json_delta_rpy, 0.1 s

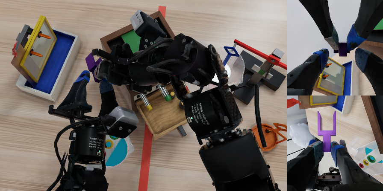R 339 94 221, 4 74 -67, 4 -67 -74, 10. L 334 104 212, 100 8 -3, 3 -66 -75, 39. Camera 132 -12 818, 28 4 -96, 13 -99 0

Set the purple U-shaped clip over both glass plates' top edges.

{"right": {"grip": 0.00}, "left": {"position": {"x": 3.4, "y": 0.8, "z": -0.6}, "rotation": {"roll": 0.1, "pitch": 0.0, "yaw": -0.1}, "grip": 0.40}}
